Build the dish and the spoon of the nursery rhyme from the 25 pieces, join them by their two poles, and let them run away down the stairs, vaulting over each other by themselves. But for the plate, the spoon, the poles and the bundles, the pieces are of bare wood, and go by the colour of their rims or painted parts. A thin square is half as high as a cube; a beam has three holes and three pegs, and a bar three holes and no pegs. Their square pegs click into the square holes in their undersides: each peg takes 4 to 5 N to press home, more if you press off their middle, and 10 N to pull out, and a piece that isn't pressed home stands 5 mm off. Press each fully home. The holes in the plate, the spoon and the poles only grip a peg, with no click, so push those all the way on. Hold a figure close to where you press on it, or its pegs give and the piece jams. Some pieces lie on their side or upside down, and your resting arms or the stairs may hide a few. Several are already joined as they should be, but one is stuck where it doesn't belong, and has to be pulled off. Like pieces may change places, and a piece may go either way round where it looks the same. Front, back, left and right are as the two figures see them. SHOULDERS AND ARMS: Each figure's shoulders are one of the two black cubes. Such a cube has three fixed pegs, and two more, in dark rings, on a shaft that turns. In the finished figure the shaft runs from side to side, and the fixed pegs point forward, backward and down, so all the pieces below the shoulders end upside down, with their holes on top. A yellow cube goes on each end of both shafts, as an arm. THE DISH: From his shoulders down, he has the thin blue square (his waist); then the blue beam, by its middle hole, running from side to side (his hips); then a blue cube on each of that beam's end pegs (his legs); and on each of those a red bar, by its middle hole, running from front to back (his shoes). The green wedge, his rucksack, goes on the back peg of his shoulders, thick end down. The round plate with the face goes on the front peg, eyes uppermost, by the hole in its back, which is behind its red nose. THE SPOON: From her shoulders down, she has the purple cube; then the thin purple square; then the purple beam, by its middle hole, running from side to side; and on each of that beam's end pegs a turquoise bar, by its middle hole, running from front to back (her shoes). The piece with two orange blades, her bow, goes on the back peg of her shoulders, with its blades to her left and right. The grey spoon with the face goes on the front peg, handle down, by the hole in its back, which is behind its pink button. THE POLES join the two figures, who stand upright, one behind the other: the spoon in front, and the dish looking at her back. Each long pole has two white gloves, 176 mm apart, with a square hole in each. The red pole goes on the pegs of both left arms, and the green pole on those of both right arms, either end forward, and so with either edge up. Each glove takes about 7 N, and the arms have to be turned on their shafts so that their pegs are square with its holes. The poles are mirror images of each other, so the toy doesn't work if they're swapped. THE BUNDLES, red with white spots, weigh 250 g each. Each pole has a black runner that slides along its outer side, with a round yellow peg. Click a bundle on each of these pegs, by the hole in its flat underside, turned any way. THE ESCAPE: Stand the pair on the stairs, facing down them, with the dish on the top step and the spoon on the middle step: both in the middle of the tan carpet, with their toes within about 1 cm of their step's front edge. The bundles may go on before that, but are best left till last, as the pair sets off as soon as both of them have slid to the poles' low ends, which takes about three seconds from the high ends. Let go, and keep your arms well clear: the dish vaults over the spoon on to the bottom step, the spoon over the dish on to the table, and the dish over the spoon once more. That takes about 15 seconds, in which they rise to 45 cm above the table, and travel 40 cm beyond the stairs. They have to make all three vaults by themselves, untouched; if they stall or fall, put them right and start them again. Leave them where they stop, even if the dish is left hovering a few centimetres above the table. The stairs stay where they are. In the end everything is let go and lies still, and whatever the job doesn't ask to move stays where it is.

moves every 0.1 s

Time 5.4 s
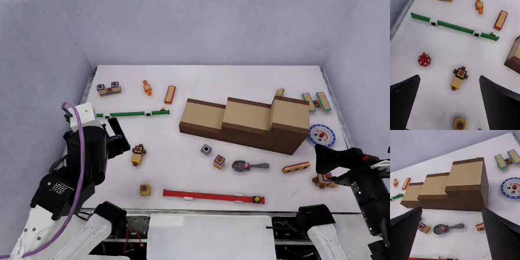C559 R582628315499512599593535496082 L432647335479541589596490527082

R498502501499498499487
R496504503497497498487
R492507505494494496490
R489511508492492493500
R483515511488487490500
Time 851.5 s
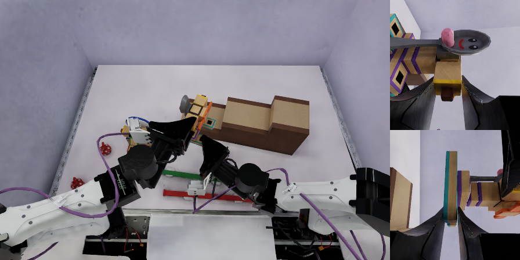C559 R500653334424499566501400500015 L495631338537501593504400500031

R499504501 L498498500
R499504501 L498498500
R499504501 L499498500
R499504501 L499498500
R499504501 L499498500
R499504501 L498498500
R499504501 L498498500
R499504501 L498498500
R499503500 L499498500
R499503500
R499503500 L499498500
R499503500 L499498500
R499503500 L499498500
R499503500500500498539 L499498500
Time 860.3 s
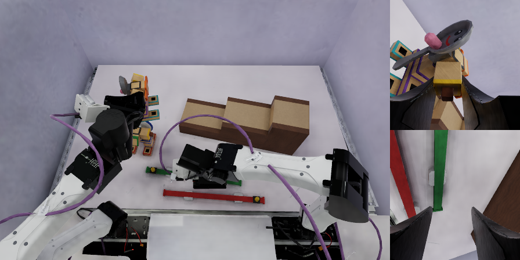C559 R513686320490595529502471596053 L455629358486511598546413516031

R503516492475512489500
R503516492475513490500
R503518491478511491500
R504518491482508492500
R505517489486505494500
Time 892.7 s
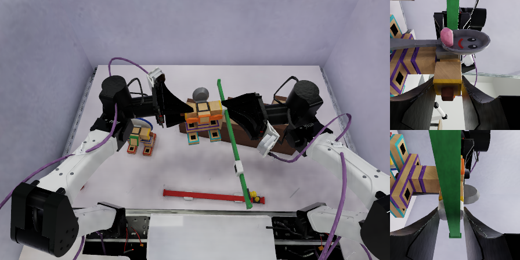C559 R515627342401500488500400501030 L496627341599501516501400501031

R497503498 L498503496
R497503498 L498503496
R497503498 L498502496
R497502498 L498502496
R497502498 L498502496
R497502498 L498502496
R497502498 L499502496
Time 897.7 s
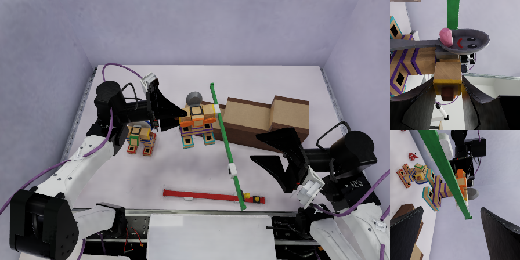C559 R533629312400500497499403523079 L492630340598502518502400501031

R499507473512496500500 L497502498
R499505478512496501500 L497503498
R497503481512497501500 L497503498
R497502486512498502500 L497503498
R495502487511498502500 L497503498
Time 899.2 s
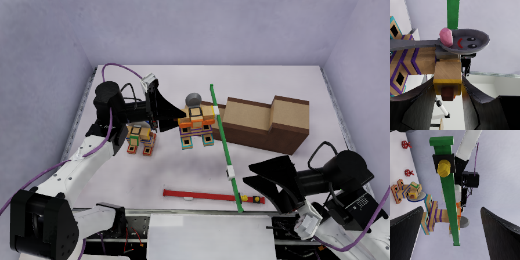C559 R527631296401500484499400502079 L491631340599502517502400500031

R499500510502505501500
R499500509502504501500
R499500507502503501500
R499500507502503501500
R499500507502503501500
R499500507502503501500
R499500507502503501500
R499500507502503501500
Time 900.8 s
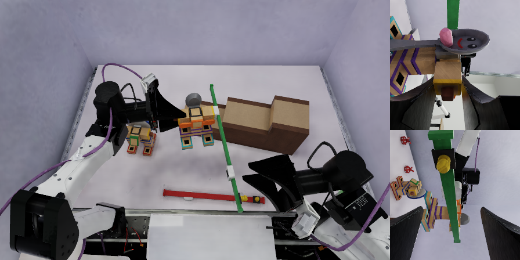C559 R527631297401500487499400502079 L491631340599502517502400500031

R500499504
R500499504
R499499504
R499499504
R500499504
R500499504
R500499504
R499499504
R499499504
R499498503
R500498504
R500498504
R500498503
R499498503
R499498502
R500498503
R500498503
R500498503
R499498503
R500498503
R500498503
R500498503
R499498503
R500498503
R500498503
R500498503
R499498503
R500498503
R500498504
R500498503
R499498503
R499498502
R500498503
R496499507503500503500
R493499511504498505500
R492499510504498504500
R493496507503499504500
R496490501504499504500
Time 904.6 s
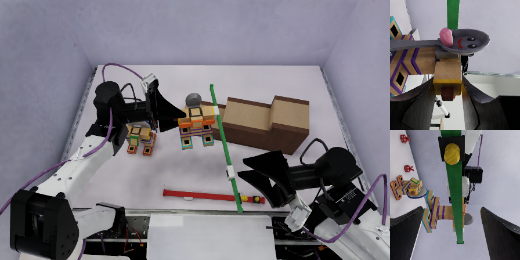C559 R525633301401499486500400502079 L491631340599502517502400500031

R498490498504500504500
R493493497503500503500
R489495498
R490495500
R490495504502503501500
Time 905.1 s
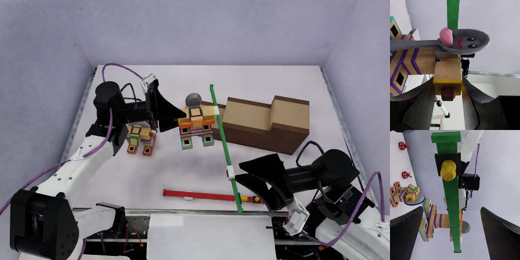C559 R522633298402499482501400502079 L491631340599502517502400500031

R491494507503504502500
R491492504503503502500
R493490504504503503500
R494488503504503504500
R493486503505503505500
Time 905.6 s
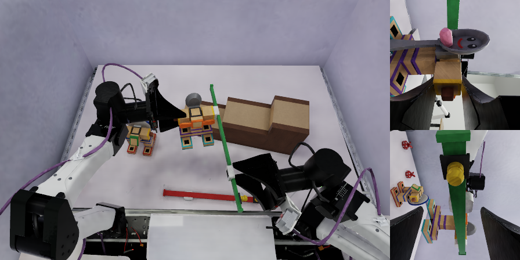C559 R519634299401500483499400503079 L491631340599502517502400500031

R493485502505502505500
R494486502505502504500
R497486503505503504500
R499484503505503505500
R500484502505502505500
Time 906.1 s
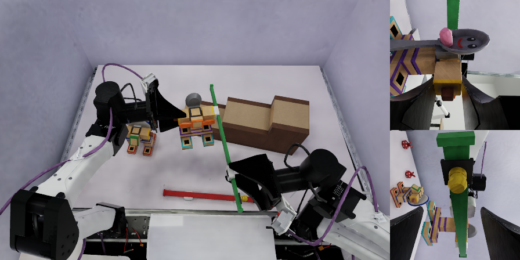C559 R517635299401501484499400503079 L491631340599502517502400500031

R501484502505502505500
R501484501505501505500
R501484501505501505500
R501484501505501505500
R501484501505501505500
R501484501505501505500
R501484501504501505500
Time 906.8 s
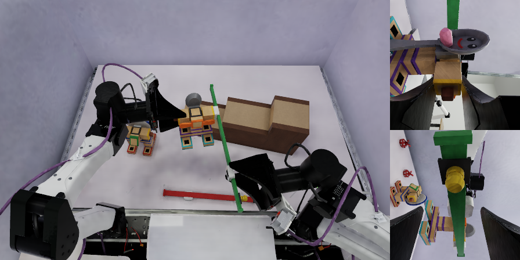C559 R517634299401500485500400502079 L491631340599502517502400500031

R501487501503501504500
R501489500502501503500
R501492500
R501493500
R501493500
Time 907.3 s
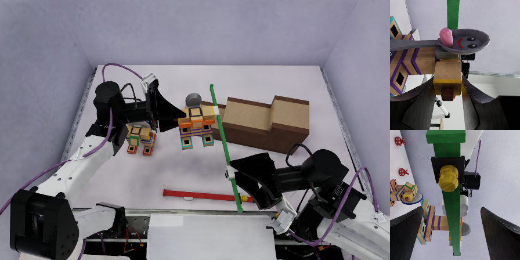C559 R517632299401498485502400500079 L491631340599502517502400501031

R501493499
R501493499
R501493499
R501493499
R501493499
R501493499
R501494499
R500497499
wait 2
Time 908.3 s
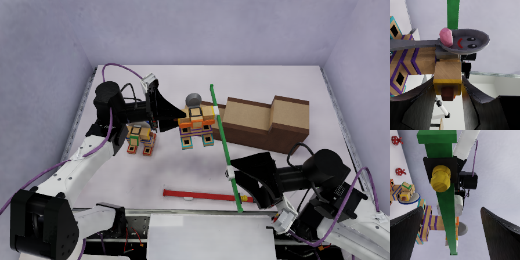C559 R517631299401497486503400499079 L491631340599502517502400501031

hold
R500500500500500500460
R500500500500500500460
R500500500500500500460
R500500500500500500460
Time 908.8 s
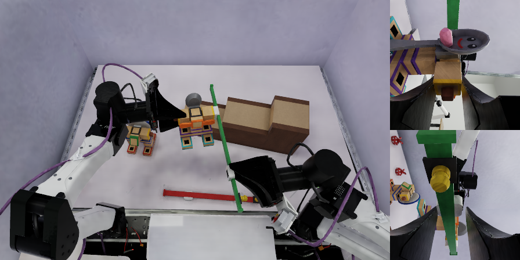C559 R517631299401497486503400499034 L491631340599502517502400501031

R500500500500500500462
R500500500500500500470
R500500500500500500470
R500500500500500500470
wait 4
L500500500500500500540
L500500500500500500540
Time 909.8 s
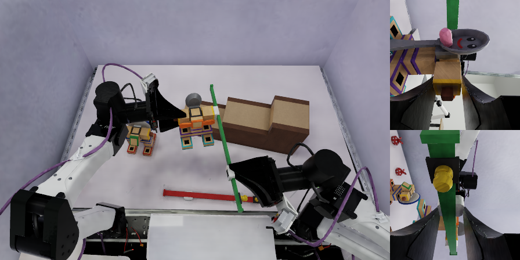C559 R517631299401498486502400500030 L491631340599502517502400501049

L500500500500500500538
R501497499 L500500500500500500505
R501494499504499502490
R501494499504499502490
R501494499504499502490
R500494499504499502490
R500494499504499502490
R500494499504500502490 L497500499
R500494500504500502490 L493500498
R501494500504500502490 L487500495
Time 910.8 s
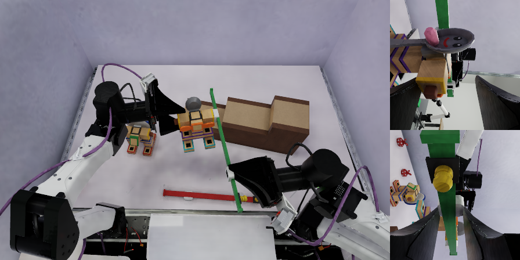C559 R517632299401499486501400503030 L490631340599502517502400501071

R501494499504499502490 L481500492
R501494499504499502490 L471501485501500501500
R500494499504499502490 L464502479502500502500
R500494499503500502490 L472502481
R500494499503500502490 L477509481505497504500
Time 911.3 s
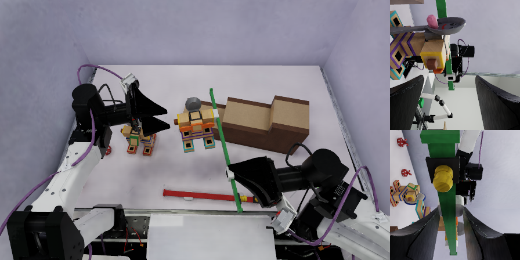C559 R517633299401499486500400503030 L479629338598502522503400497071

R501493500504500503490 L481517482508494505500
R501493499504500503490 L484523487511489508500
R501493499504500503490 L486525492513486510500
R501493499504499503490 L492527498514485512500
R501493499504500503490 L493532505513482513500
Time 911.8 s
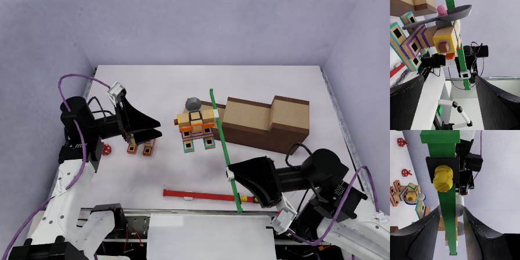C559 R517633299401499486500400503030 L473634333594505534512403481071

R501493499504500503490 L491535509512481515500
R501493499504499503490 L490534512513480516500
R501493499504500503490 L488534513513480518500
R501493499504500503490 L487536513512480519500
R500493499504499503490 L485537512511480520500
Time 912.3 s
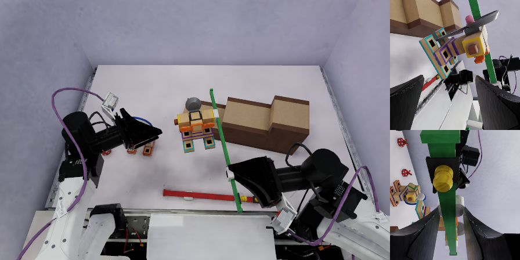C559 R517633299401499486500400503030 L470644336583512555533411469071

R501493499504500503490 L483537512511481521500
R501493499504500503490 L481538511510482522500
R501493499504500503490 L479537510509483523500
R501493499504500503490 L477537509508483524500
R501493499504500503490 L476536508508483525500
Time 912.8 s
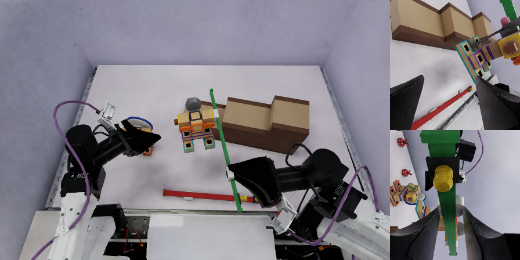C559 R517633299401499486500400503030 L465654338567520571558426466071

R501493499504500503490 L474536507508484526500
R501493499504500503490 L473535507507485526500
R501493499504500503490 L470533507507485527500
R501493499504500503490 L470530506506486527500
R501493499504500503490 L469529505506486528500
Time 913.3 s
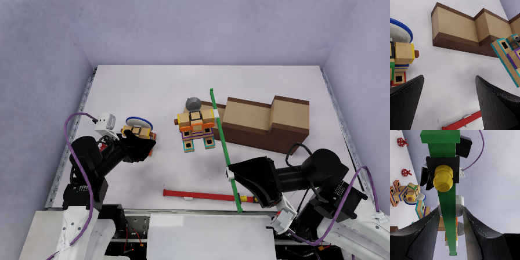C559 R517633299401499486501400502030 L457662340549526583580449469071

R501493499504500502490 L468527504506487528500
R500495500503500502490 L466525503506487528500
R500496500 L465523503505487529500
R500496500 L466521503504487528500
R500497500 L469519503504489526500
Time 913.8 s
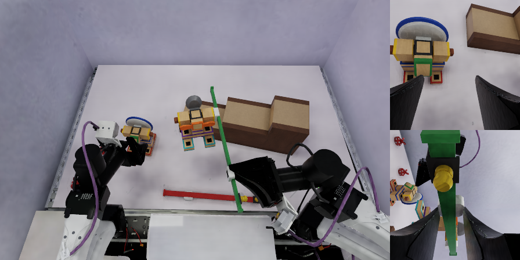C559 R517632299401498486502400500030 L447669341530529591595477477071

R500497500 L472517503503490522500
R500497500 L477516505502492518500
R500497500 L483512506502494514500
R500497500 L487510507502495511500
R500497500 L489507509503496509500
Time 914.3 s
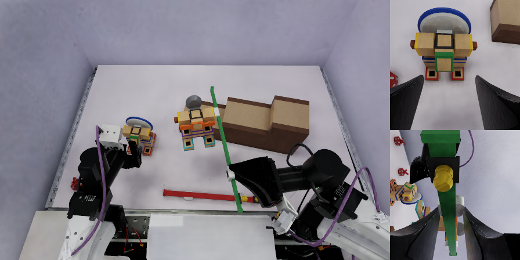C559 R517632299401498486502400500030 L441675342518532593598494483071

R500498500 L491505509503497507500
L494504509503497506500
L495503510503498504500
L496502509503498504500
L496500507503498503500
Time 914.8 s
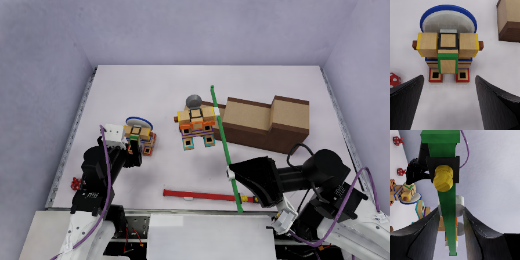C559 R517631299401498486502400500030 L441677344516533593599497484071

L497498505503498503500
L497497504503498502500
L497498504503499502500
L497498503502499502500
L497499503502499502500
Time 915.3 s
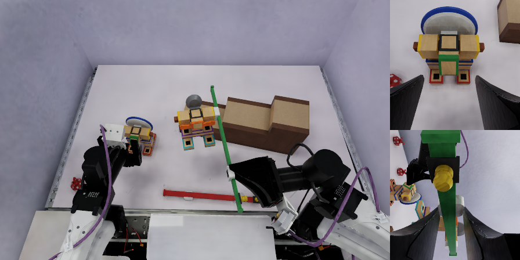C559 R517631299401498486502400500030 L441677344516532593599498484071

L498499503
L498499503
L498499503
L498499503
L498499503
L498499503
L498499503502499502500
L497499503502499502500
L497499503502499502500
L497499503502499502500
L498499503
L498499503
L498500502
L498500502
hold
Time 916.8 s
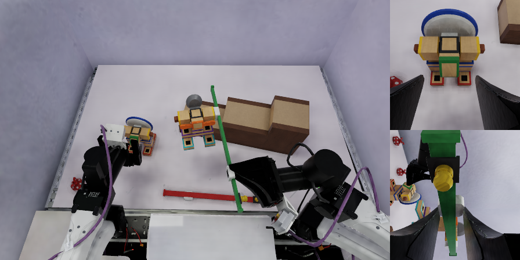C559 R517631299401498486502400499030 L440677345516530594599499484071

hold
hold
hold
hold
hold
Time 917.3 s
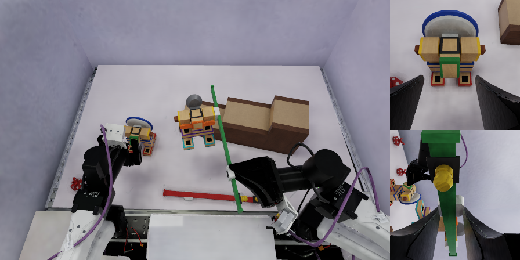C559 R517631299401498486502400499030 L440677345515530594599500484071

hold
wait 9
L501506498
L501512497499499500500
L500516497
L500515497
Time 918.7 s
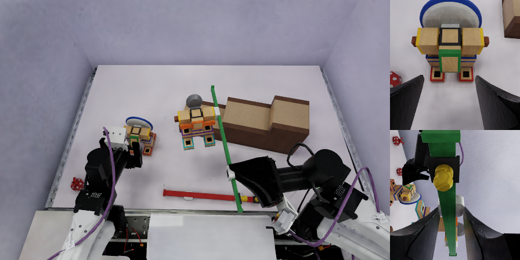C559 R517631299401498486502400499030 L440682344514533593599500485071

L500506500
L501500502
L501495504503500499500
L501495505
L502499508
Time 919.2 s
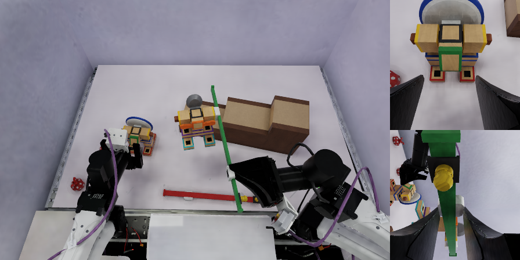C559 R517631299401498486502400499030 L440683345514532594599501485071

L502501512
L502501510
L502499511
L502495511504499499500
L502494512504499499500
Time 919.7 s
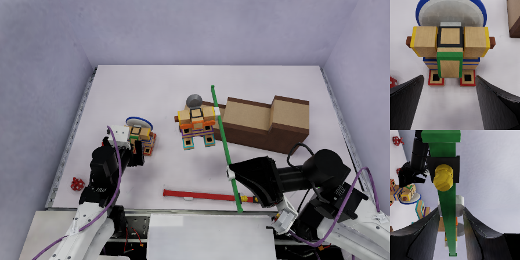C559 R517631299401498486502400499030 L440685348514534593599501485071

L502496510503500499500
L501495509503500498500
L501494510504500498500
L502494509503500498500
L502496509
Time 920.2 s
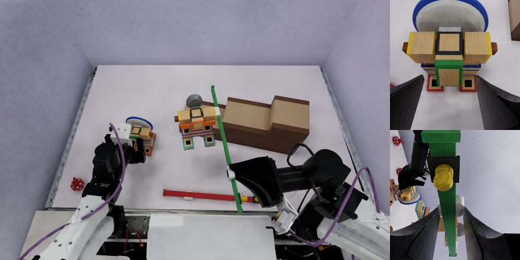C559 R517631299401498486502400499030 L441687351514534593599501485071

L502494506503500499500
L502492505504500499500
L501491503503500499500
L500493502
L500494502
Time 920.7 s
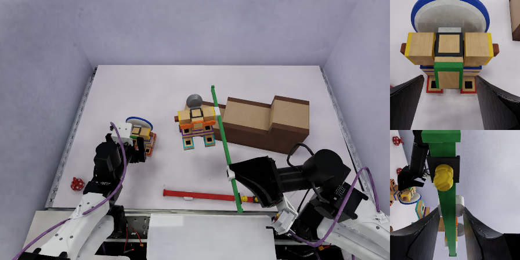C559 R517631299401498486502400499030 L441687351514534593599501485071

L501494502
L501494502
L501494502
L500494502
L501494502
L501494502
L501494502
L500494502
L500494502
L501494502
L501494502
L501494502
L501492502503500498500
L501490503503500498500
L502489503504500498500
L503488503504501498500
L503489503504501498500
L502490503503500498500
L503491503502501498500
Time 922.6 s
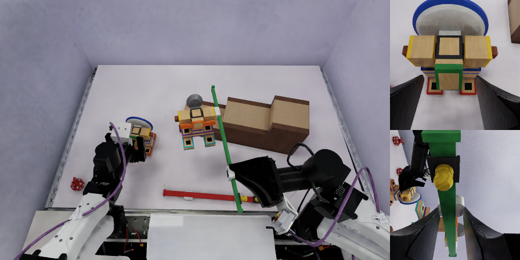C559 R517631299401498486502400499030 L441686352514533593599501485071

L502492502
L502492502
L503492502
L503492502
L503492502
L503492502
L502492502
L502493502
L502496501
hold
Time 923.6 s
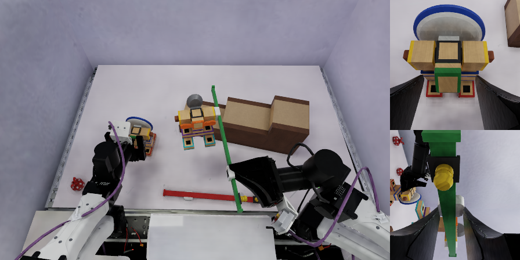C559 R517631299401498486502400499030 L441684352514531594599500485071

hold
hold
L501500500500500500460
L501499500500500500460
L500499500500500500460
L499500500500500500467
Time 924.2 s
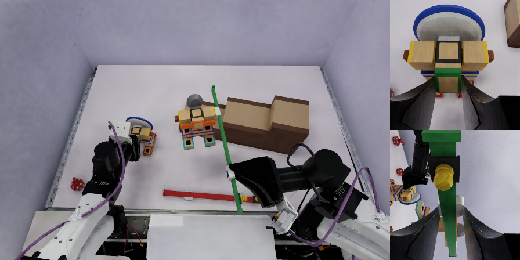C559 R517631299401498486502400499030 L442684352515531594599499485031

L499500500500500500470
L500500500500500500471
L500500500500500500471
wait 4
R498497505499500498490 L500497500
R496494510499501497490 L500494501
R491489520497502494490 L501486501
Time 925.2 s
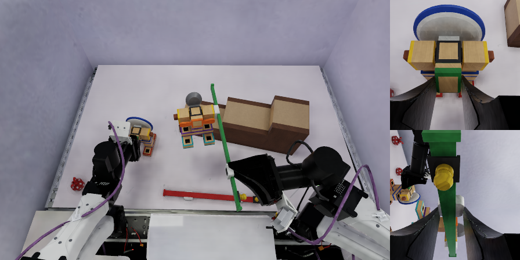C559 R516629301401498486502400500030 L442684352515532594599499485031

R489488528496503491490 L501478501499500500490
R488489535494503488490 L504475500497498499490
R488492539492503487490 L506473499495496499490
R489496537491502487490 L507477498493494499490
R490500535491501488490 L505484494491491500490
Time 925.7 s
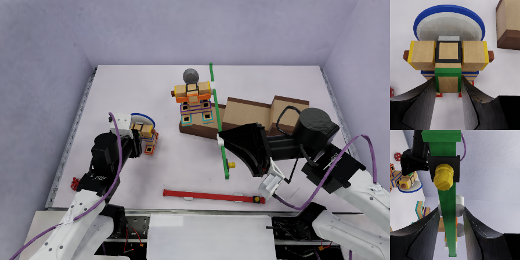C559 R510621317401508492491401506030 L445677351516538591599497484031

R490502534491499490490 L502491492489488502490
R492502533491499491490 L500495490488486503490
R487501530494497494490 L497494488488484504490
R481503527496495497490 L493490487490482504490
R477505524498494498490 L491488486492481504490
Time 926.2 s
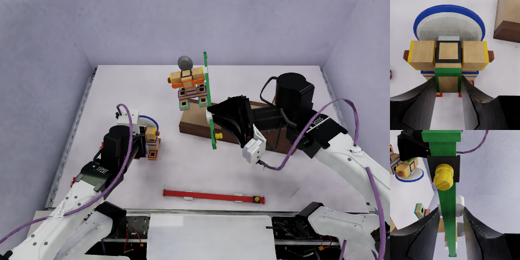C559 R504621334402516493483402513030 L449674346507551585600498493031

R472512519499493500490 L488486485494480504490
R468512515502493503490 L486486484496480505490
R466510511504493505490 L484485483497480505490
R463510506505493507490 L481484482499480505490
R462512504505493507490 L478483481501479505490
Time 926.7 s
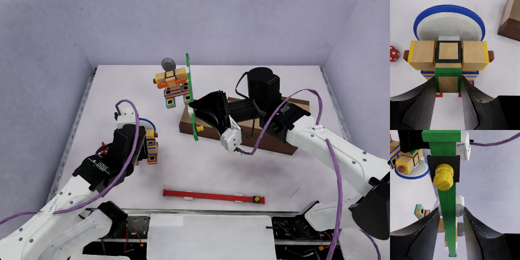C559 R492630343402516487482402512030 L449669340494557582600500508031

R463512504505494507490 L476483480502479505490
R464516502505495507490 L473484477504481506490
R465520501504496507490 L470483476506482506490
R466521500503496507490 L468484475508483507490
R467524496503496506490 L465485475510485508490
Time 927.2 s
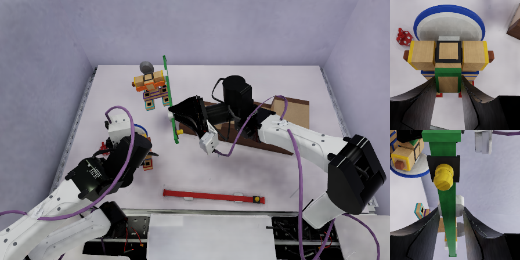C559 R477638345402511481488401506030 L446665332483555582598500521031

R469528494502497506490 L463486476512487509490
R470530492501497505490 L460488477513488509490
R472531489501497506490 L460490482515490510490
R475532487501497505490 L461493486516492511490
R479530487501498505490 L464495491516493512490
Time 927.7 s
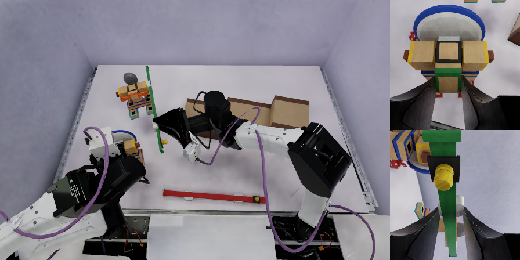C559 R464651343403506475493400503030 L439661324482545587597493524031

R485523488500499504490 L468498494513494514490
R489517489500499504490 L475497499511493513490
R492513490500500503490 L481495503511494512490
R494512491500500503490 L485495505510495512490
R495513491 L488495506509496513490
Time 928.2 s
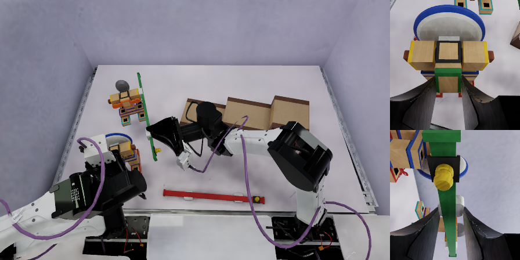C559 R459657340404503473497400500030 L437662322480540589596491525031

R496514491 L489495506508496513490
R498513492 L488495506508497513490
R498511493498500500490 L490495506508497513490
R497511493 L491494506508498513490
R496511493 L493494507508498513490
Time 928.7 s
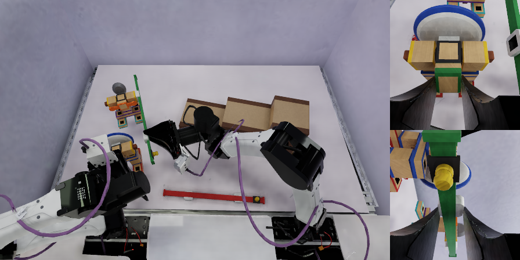C559 R457659339404501472499400499030 L438662323479539590596491526031

R496511493497501499490 L493494507507497514490
R497507494497501499490 L490493506507497513490
R499503496 L489493506508498512490
R501501498 L487492505508498512490
R502501499 L487491505508498512490
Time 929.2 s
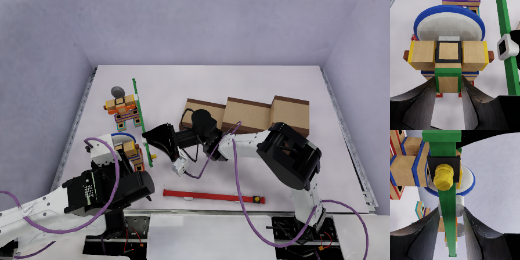C559 R455661337404501471498400500030 L439662323478539589596492527031

R502501499 L487491505508498512490
R502501499 L487491505508499513490
R502502499 L486491505507499513490
R502502499 L486491505507499513490
R502502499 L486492505507498513490
